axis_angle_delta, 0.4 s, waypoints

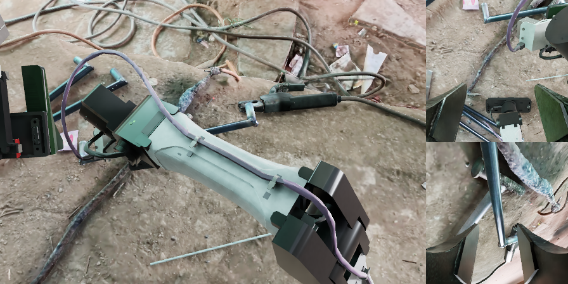R 356 88 106, 41 3 -91, 91 6 42, 49. L 269 270 317, 47 -1 -88, -2 -100 0, 87. Camera 87 29 696, 39 -3 -92, -8 -100 0

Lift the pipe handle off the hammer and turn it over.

right position: 0.2 -0.1 -0.9; rotation: -0.69 -0.17 0.70 5.6; gripper: 5.0
